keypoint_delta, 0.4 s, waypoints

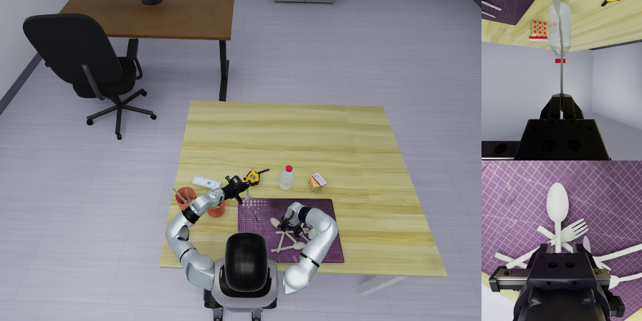R 210 1135 438, -1 100 8, 76 -5 65, 29. L 42 968 554, 79 31 52, -55 1 84, 2. Camera 1184, 1 82 57, 100 -1 0

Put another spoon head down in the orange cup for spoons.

R511501490513498467519501473 L500500500502500496497500504
